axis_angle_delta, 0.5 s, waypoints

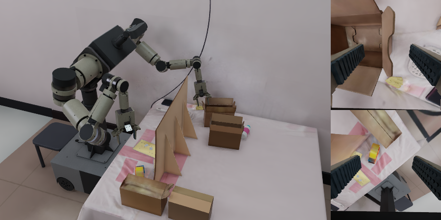R 329 -438 382, -1 -1 -100, -69 -72 2, 76. L 543 348 160, 23 -3 -97, -94 -28 -21, 67. Camera 886 -1413 1325, -28 78 -56, 94 34 0

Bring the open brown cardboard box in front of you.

left position: 1.1 0.0 -3.9; rotation: -1.00 0.01 -0.07 0.3; gripper: 4.0
